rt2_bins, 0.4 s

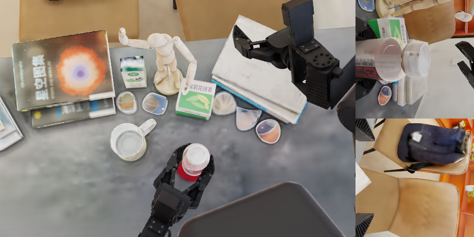R 483 -214 208, 80 14 -58, 16 -99 -1, 108. L 242 -16 105, 65 -67 -35, -71 -70 2, 51. Camera 156 57 1089, 18 -5 -98, -28 -96 0

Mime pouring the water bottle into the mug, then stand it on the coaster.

0 128 128 128 128 128 128 0 128 127 119 128 128 128 228
